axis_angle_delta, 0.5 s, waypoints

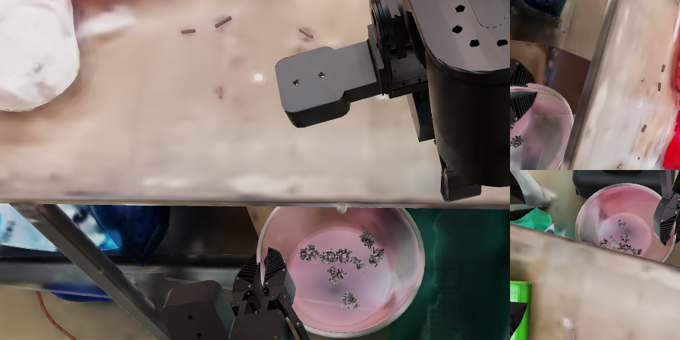R 447 -94 60, -8 -1 -100, 99 10 -8, 94. L 390 86 -56, 82 -14 -56, -2 -97 23, 4. Camera 145 -19 860, 36 11 -93, -10 -98 -15

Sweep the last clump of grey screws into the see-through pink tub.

right position: 0.1 0.0 0.1; rotation: 0.73 -0.39 -0.56 0.2
left position: -2.2 3.0 0.0; gripper: 0.0
